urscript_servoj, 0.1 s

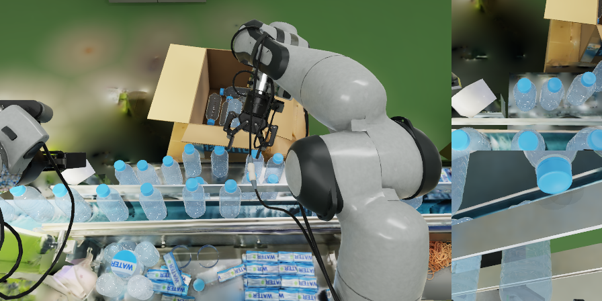R joints 3 38 5 -84 21 77 28, 489 -83 271, -71 29 -64, -40 -92 2, 80. L joints 3 -65 6 -158 3 123 6, 349 296 507, 50 0 -87, -1 -100 0, 89. Camera 49 -30 1068, 49 -1 -87, -1 -100 0
servoj([0.0442, 0.6600, 0.0864, -1.4700, 0.3626, 1.3369, 0.4834]) # right
rq_move(26) # right
servoj([0.0454, -1.1265, 0.1073, -2.7661, 0.0515, 2.1486, 0.1014]) # left
rq_move(2) # left

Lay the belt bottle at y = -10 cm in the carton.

servoj([0.0223, 0.5909, 0.0984, -1.5749, 0.4326, 1.2885, 0.5015]) # right
